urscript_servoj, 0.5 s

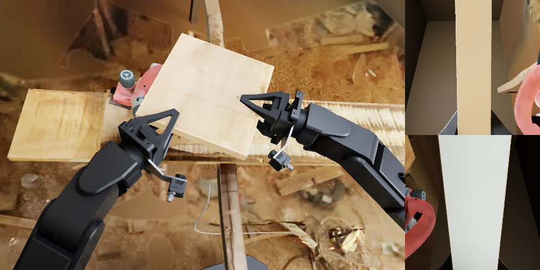R joints -25 35 31 -118 42 25 -9, 428 -66 259, 59 81 1, 0 -1 100, 19. L joints 21 -35 -26 119 -44 -27 13, 423 77 259, 57 -82 0, 0 0 -100, 18. Camera 170 155 694, 42 -24 -87, -28 -95 13
servoj([-0.4280, 0.6118, 0.5364, -2.0678, 0.7415, 0.4441, -0.1496]) # right
rq_move(208) # right
servoj([0.3735, -0.6140, -0.4485, 2.0781, -0.7706, -0.4671, 0.2320]) # left
rq_move(208) # left

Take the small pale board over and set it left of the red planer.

servoj([-0.3816, 0.6254, 0.5379, -2.0654, 0.7655, 0.3683, -0.1743]) # right
rq_move(2) # right
servoj([0.3895, -0.6311, -0.4116, 2.0987, -0.7143, -0.5233, 0.2308]) # left
rq_move(255) # left
